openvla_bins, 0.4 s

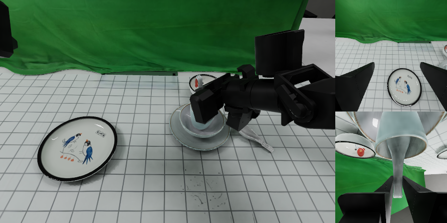R 85 -54 453, -57 -15 81, -76 46 -46, 13. L -277 -101 269, -4 -14 99, 100 -1 4, 84. Camera 426, 3 -68 -74

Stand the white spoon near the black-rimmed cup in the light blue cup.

128 130 129 128 128 128 0 128 128 128 128 128 128 250
